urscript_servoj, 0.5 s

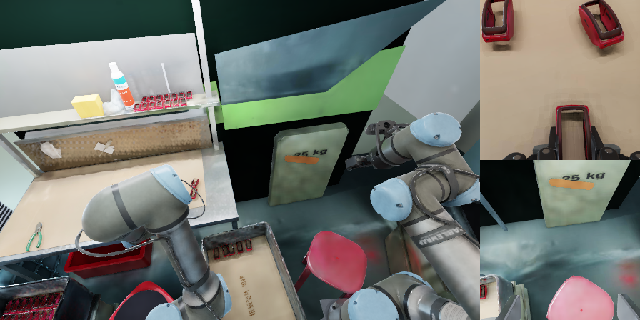R joints -73 -55 -111 -78 82 15, 380 -365 427, 49 -1 -87, -1 -100 1, 88. L joints -62 -114 -130 2 83 13, 568 423 19, 49 11 -87, 22 -98 0, 30. Camera -110 67 987, 71 -2 -71, -6 -100 -3
servoj([-1.2743, -0.9582, -1.9375, -1.3536, 1.4392, 0.2700]) # right
rq_move(0) # right
servoj([-1.0792, -1.9938, -2.2759, 0.0424, 1.4561, 0.2346]) # left
rq_move(168) # left

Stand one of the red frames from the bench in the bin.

servoj([-1.0997, -1.7870, -2.3108, -0.1282, 1.4659, 0.2162]) # left
rq_move(221) # left
